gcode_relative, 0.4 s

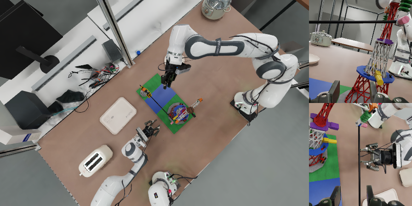R 519 0 382, -41 59 -70, 14 80 59, 39. L 377 198 170, -2 -100 1, -97 2 25, 44. Camera 409 205 1181, 10 -9 -99, -68 -74 0

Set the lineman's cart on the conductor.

T1 G91 G1 X0.0 Y0.0 Z0.0 A0.0 B0.0 C0.0 S39.4
T2 G91 G1 X-0.3 Y-0.1 Z0.4 A0.0 B0.0 C0.0 S44.1
